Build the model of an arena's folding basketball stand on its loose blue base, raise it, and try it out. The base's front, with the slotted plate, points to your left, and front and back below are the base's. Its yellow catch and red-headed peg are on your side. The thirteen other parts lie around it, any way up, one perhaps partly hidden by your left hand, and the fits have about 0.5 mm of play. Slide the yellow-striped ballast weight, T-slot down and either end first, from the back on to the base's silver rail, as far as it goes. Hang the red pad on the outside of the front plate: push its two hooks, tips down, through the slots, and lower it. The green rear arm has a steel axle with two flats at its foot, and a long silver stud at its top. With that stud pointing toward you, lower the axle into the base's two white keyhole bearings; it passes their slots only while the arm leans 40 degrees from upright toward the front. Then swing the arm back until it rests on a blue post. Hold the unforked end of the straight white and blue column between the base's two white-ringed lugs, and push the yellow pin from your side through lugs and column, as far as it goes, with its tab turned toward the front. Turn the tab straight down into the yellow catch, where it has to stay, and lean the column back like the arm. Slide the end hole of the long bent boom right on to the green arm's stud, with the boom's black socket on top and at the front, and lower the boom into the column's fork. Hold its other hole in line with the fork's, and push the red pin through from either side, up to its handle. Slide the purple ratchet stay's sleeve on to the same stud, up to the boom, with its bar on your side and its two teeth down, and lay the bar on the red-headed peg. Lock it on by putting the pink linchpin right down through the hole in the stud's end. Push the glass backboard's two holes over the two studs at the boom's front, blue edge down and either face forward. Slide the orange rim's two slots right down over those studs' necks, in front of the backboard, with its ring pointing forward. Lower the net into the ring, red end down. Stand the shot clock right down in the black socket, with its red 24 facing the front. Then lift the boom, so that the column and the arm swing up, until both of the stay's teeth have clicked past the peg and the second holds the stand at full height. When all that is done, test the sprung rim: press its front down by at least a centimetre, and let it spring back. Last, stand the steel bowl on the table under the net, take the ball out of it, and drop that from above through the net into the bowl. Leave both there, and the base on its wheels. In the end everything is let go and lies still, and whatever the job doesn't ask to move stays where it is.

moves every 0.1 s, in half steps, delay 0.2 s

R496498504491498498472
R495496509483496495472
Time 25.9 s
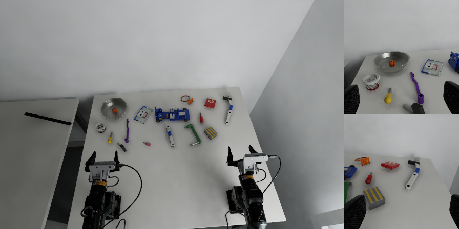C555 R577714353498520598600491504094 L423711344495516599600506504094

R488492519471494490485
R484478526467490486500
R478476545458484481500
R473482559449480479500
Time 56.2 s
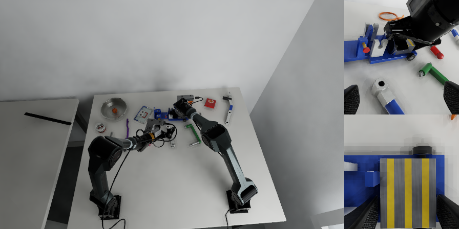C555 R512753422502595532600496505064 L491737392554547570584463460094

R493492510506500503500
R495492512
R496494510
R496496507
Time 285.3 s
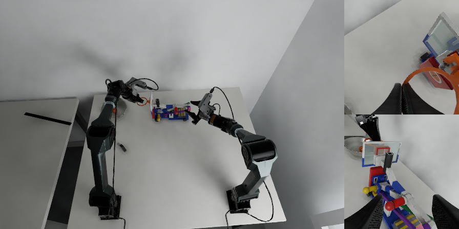C555 R519707407426528561555473579056 L451721430531586540584495446005

L501494501
L503494500
L503494500
L501494501
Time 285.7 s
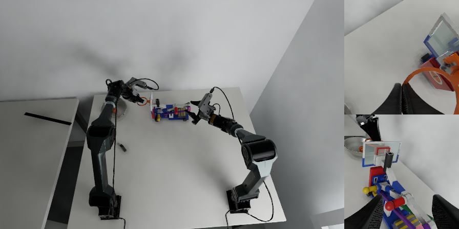C555 R519707407426528561555473579056 L451722430530586540585495447005

L500494500
L500494500
L501496501
L500496500
L500496500
L500496500
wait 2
L501500501
L502504504499500501496
L500508503
L499512501
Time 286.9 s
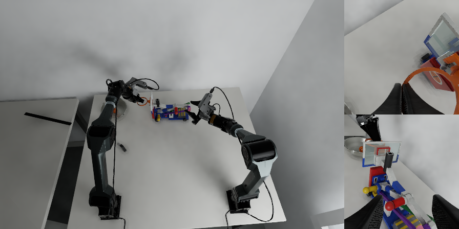C555 R519707407426528561555473579056 L451721430530586541585495447005

L497518500
L496518499
L494518500
L494520500
L493518499
L492518500
L490520499
L490520499
L490522499
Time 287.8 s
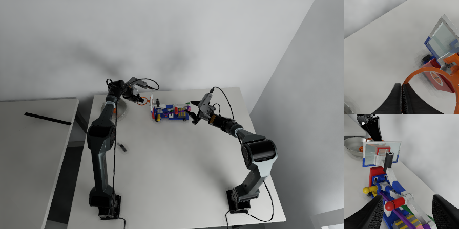C555 R519707407426528561555473579056 L451721431530586541585496447005

L490520499
L494520500
L499520499
L497520500
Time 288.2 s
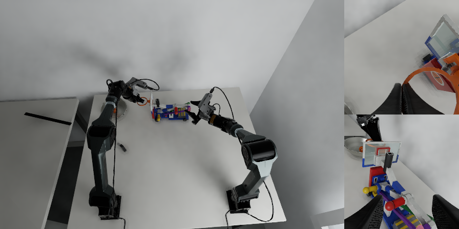C555 R519707407426528561555473579056 L451722431530586541585497447005

L497520497
L497518497
L497518497
L497516500
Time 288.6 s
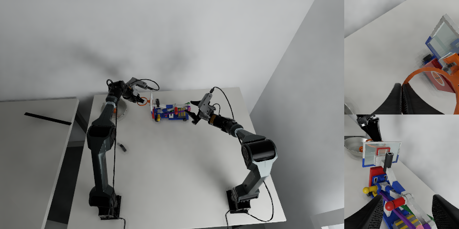C555 R519707407426528561555473579056 L451722431529586541585497447005

L497516500
L497514500
L497514500
L497512500
L497510500
L499506499
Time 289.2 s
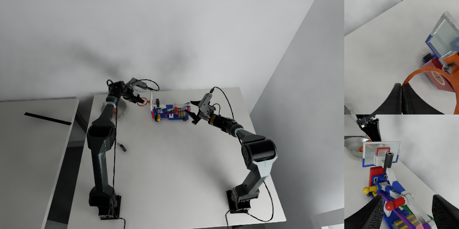C555 R519707407426528561555473579056 L451723431530586541585496447005

hold
L497496500
L497494500
L497494500
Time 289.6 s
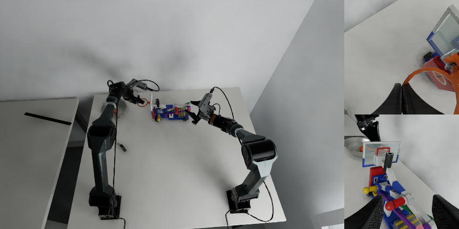C555 R519707407426528561555473579056 L451725431530587540585496447005

L499496499
L500496500
L500496500
L500496500
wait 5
L500504500
L500508500
L500512500
L501518501
L501520501
L501520501
L501516501
L501512501
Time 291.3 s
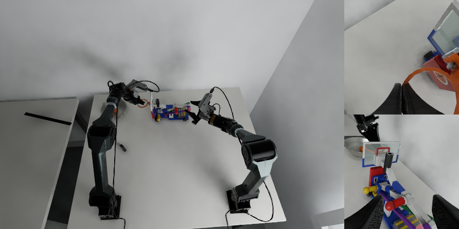C555 R519707407426528561555473579056 L451727431530587540585496447005

L501508501
L500510500
L500510500
L500508500
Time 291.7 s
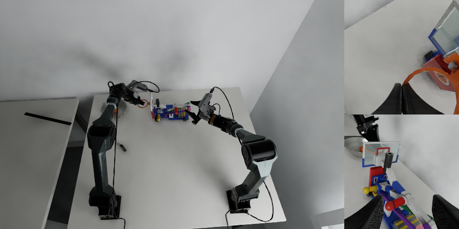C555 R519707407426528561555473579056 L451727431530587540585496447005

L500504500
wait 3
L500502500500500500520
L500500500500500500520
L500500500500500500514
